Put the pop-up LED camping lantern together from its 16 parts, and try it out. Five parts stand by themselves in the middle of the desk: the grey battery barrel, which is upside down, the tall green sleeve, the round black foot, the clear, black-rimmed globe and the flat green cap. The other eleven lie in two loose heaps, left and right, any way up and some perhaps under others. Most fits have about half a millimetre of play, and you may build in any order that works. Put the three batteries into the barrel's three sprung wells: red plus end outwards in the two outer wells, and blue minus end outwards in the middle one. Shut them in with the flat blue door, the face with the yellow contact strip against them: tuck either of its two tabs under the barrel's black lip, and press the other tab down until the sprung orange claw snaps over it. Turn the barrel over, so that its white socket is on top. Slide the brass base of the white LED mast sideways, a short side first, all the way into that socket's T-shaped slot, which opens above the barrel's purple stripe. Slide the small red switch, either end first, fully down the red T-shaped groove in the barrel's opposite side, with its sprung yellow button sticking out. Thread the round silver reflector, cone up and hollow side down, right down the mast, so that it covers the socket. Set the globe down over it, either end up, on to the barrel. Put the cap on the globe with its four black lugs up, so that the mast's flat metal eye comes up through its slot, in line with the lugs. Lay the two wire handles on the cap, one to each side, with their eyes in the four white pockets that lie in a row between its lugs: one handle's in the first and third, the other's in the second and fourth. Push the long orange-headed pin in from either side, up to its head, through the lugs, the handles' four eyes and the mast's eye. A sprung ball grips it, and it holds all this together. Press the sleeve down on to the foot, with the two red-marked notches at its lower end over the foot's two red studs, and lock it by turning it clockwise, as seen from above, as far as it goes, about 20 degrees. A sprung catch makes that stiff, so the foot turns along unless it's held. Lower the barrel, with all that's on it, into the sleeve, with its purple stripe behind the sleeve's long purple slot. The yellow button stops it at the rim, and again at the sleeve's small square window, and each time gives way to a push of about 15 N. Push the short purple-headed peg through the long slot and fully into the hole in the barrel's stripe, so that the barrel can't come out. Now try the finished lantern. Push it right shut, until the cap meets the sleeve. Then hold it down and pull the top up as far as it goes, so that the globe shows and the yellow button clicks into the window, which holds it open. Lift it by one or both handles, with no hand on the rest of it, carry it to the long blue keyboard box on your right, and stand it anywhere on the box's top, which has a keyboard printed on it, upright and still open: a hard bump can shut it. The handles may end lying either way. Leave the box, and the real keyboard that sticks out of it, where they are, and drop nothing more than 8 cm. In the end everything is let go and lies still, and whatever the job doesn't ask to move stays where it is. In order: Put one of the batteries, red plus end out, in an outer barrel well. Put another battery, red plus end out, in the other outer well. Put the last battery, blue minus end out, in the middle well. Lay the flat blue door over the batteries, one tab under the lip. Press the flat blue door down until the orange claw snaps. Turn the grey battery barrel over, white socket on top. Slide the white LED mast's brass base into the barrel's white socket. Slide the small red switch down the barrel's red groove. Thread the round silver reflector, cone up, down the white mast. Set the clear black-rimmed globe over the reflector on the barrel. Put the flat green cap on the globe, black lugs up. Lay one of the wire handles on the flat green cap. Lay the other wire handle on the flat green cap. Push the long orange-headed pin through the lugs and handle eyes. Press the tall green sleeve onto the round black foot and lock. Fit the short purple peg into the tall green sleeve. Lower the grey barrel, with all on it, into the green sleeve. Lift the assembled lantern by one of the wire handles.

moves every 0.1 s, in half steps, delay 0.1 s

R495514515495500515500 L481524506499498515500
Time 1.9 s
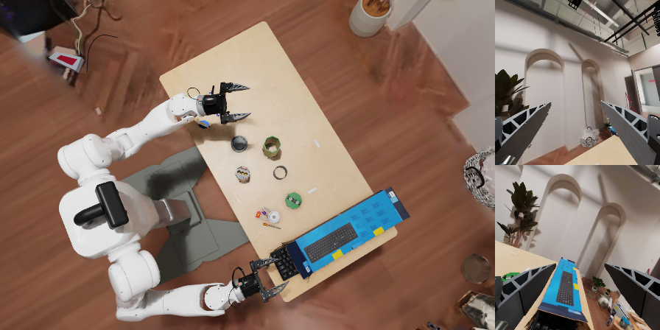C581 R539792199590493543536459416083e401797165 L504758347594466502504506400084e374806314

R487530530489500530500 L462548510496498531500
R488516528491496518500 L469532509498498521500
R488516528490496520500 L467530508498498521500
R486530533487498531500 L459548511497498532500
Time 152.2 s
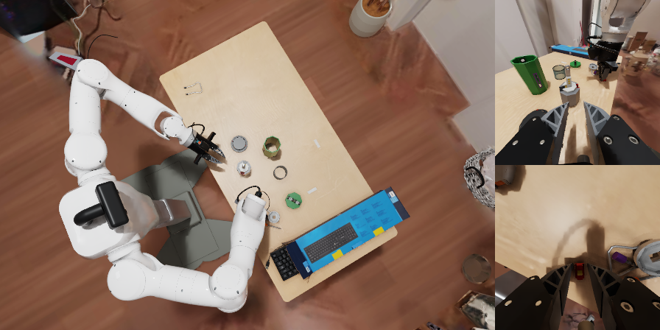C581 R506850252500600500590500456027e492733196 L477824303577549459453500412023e366752360

hold
hold
R499500502500500500474
R500500500500500500474
R500500500500500500486
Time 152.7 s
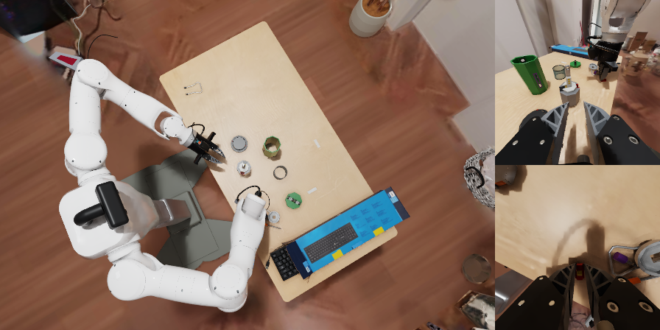C581 R506850252500600500590500456012e492732197 L477824303577549459453500412023e366752360

R500500500500500500492
R500500500500500500492
R500500500500500500492
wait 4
R500470500
R499442502501500498492
R500442518517498493492
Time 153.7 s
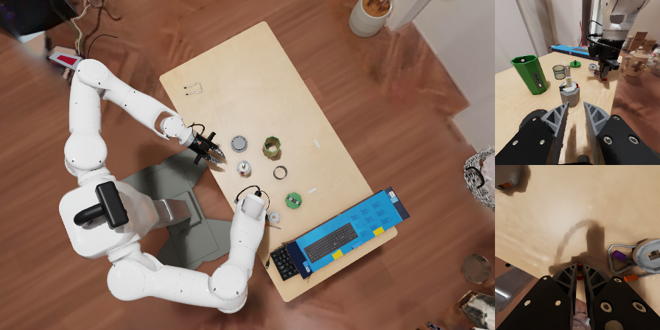C581 R506847252500600500590500456009e492731195 L477824303577549459453500412023e366752360

R494460530532496489492
R487474530535496488492e488488440
R487480531535496488492e487496446
R487484530535494488492
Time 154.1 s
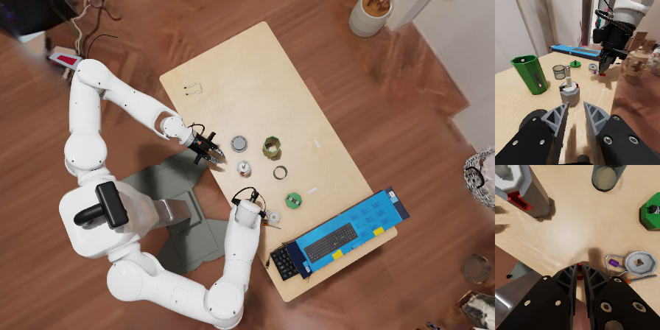C581 R505839259508597521591501459009e489727185 L477824303577549459453500412023e366752360

R488484528534496490492
R487484527534496490492
R487486527534496490492
R485488526534496490492
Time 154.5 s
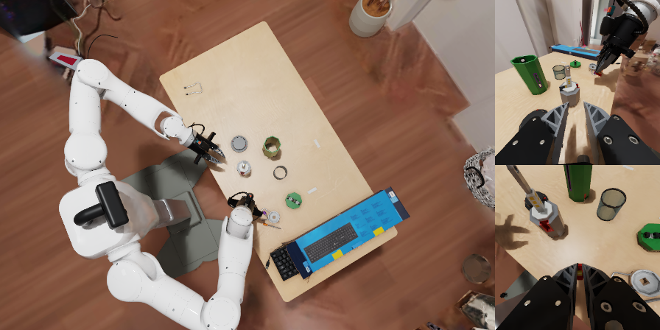C581 R504835265515589543593503462009e487729176 L477824303577549459453500412023e366752360

R487488530534496490492
R487488527534496490492
R487488527535496488492e487536471
R487490525534498490492e489538477
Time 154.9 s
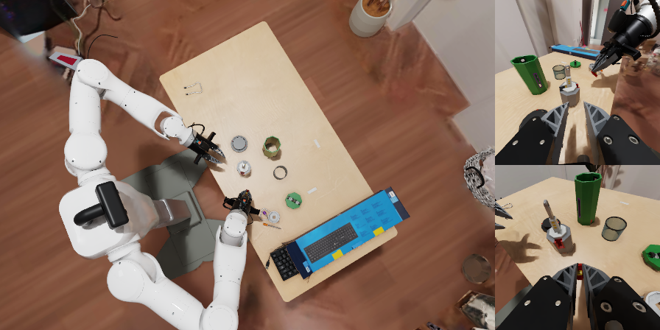C581 R502831272521571567594504467009e484734169 L477824303577549459453500412023e366752360

R488488528534498490492
R490486529532496489492
R491488527532496489492
R492488530535496488492
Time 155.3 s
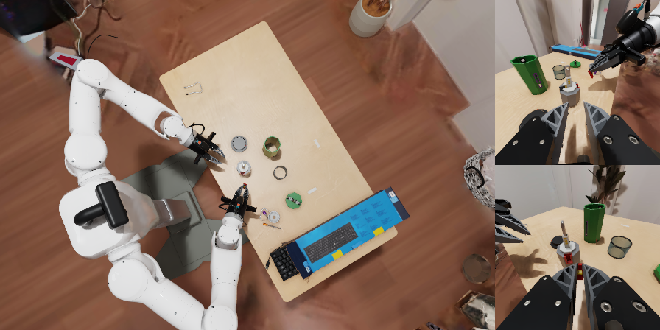C581 R500829278523553582595504470009e483740167 L477824303577549459453500412023e366752360

R489488530533496487492
R490490529532496489492
R489488530535496488492
R492490530532496489492
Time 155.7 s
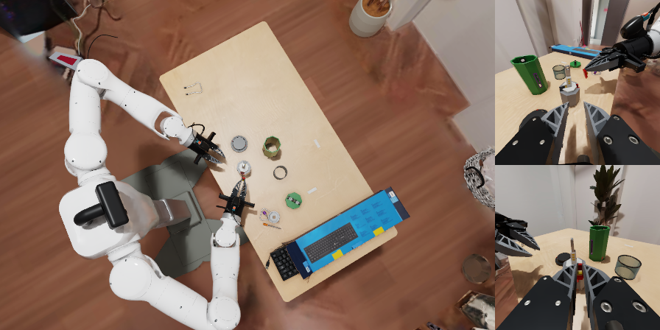C581 R498824285524525594597502474009e485748171 L477824303577549459453500412023e366752360

R491492527527496491492e497550519
R497494519520498492492e494544508
R500506509512500495492
R501512507508500497492
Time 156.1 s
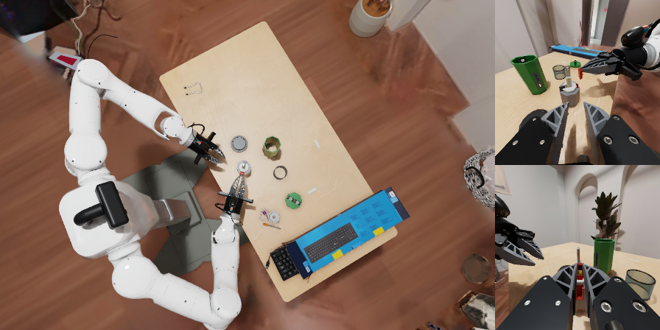C581 R497823290523506597597501477009e485757175 L477824303577549459453500412023e366752360

R497516505
R497514505505500498492e489530499
R499512506506500496492e486534497
R503514504505500498492
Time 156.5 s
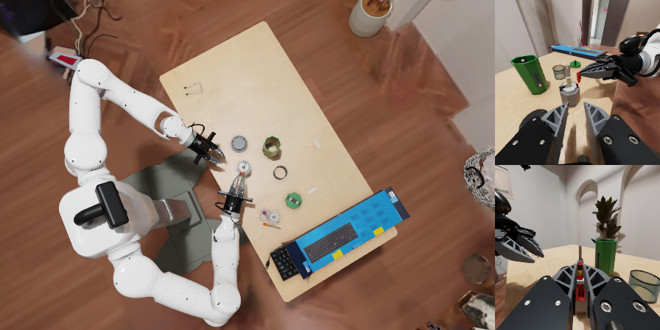C581 R496825291523502597597500477009e484762177 L477824303577549459453500412023e366752360

R501508503
hold
hold
hold
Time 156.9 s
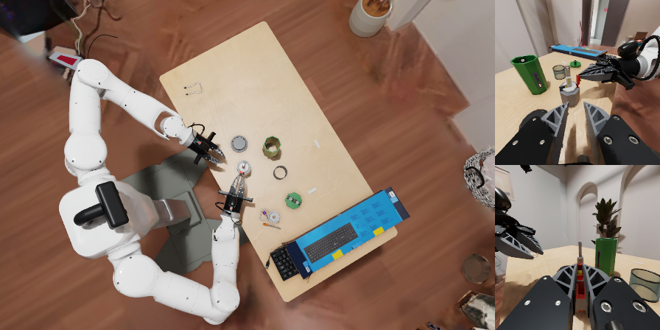C581 R496827291522500597597500478009e483765177 L477824303577549459453500412023e366752360

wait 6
R503500499
R503502499504502502492
R503506499
R500512500e487520491
R502510501e485520486
R505508498
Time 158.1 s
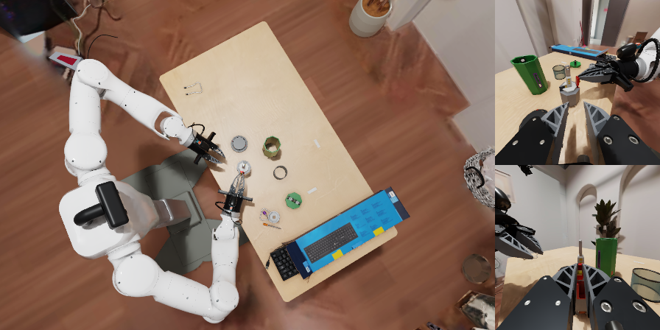C581 R496828292523498597597501477009e482767177 L477824303577549459453500412023e366752360

R505504498
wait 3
R500502500
hold
R501504498
Re487514487
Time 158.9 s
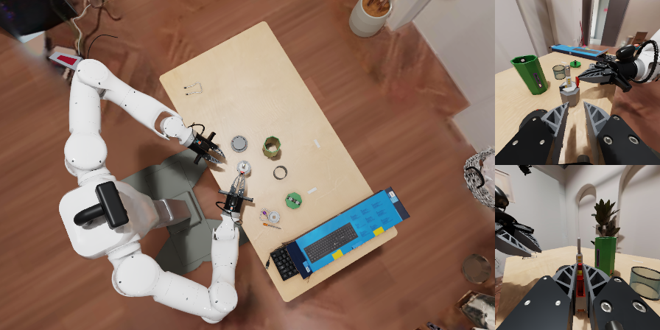C581 R497829292523499597597501477009e481769176 L477824303577549459453500412023e366752360

Re485516486
R503500499
R502500501
R500502500
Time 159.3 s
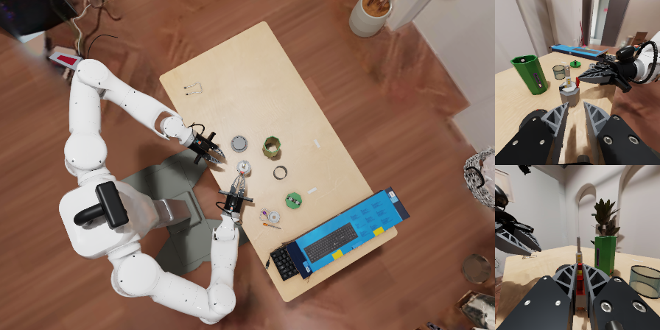C581 R497829292523499597597501477009e479770175 L477824303577549459453500412023e366752360

hold
R497502501e487514489
R500504500e486516488
R504506497
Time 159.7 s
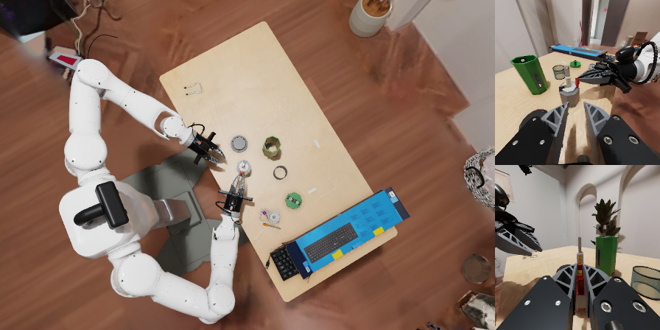C581 R496829292523498597597501477009e478771174 L477824303577549459453500412023e366752360

R503506499
R500506500
R500504500
hold
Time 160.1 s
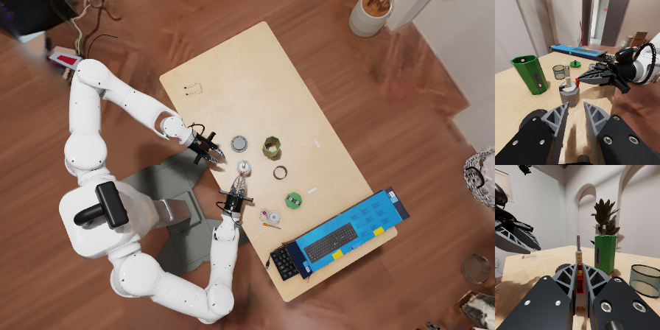C581 R497830292523498597597501477009e478772174 L477824303577549459453500412023e366752360

hold
hold
hold
R498506499
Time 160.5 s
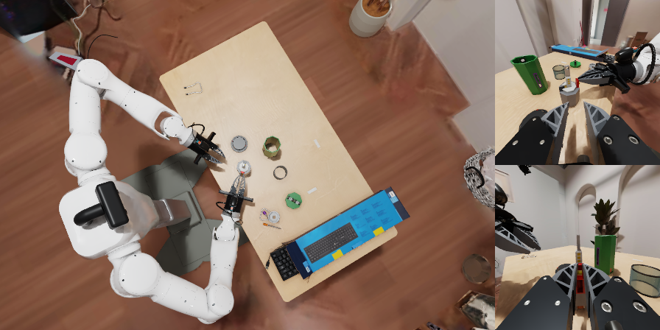C581 R497830292523498597597501477009e477773174 L477824303577549459453500412023e366752360

R498512499
R500516500
R500516500
R500510500e490512497
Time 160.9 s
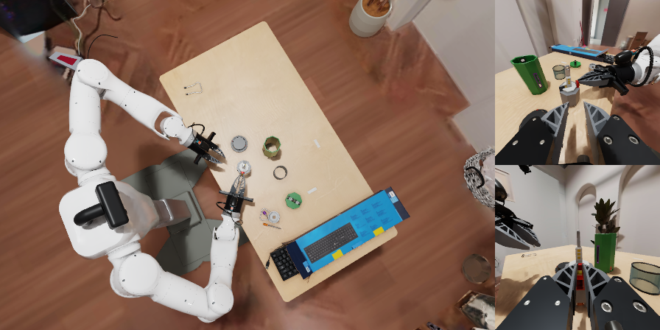C581 R497832292523498597597501477009e477774174 L477824303577549459453500412023e366752360

R498504499e490510493
hold
hold
hold
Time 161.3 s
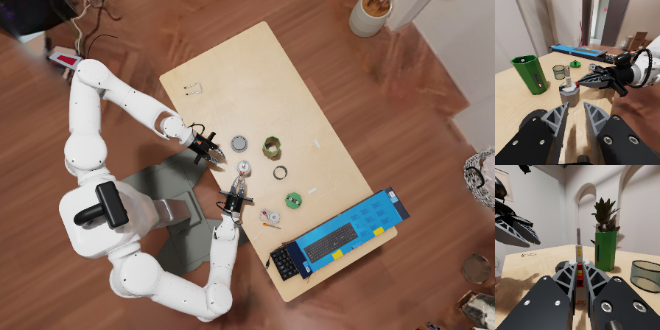C581 R497833292523498597597501477009e476775174 L477824303577549459453500412023e366752360

hold
R500500500500500500514
R500500500500500500506
hold
hold
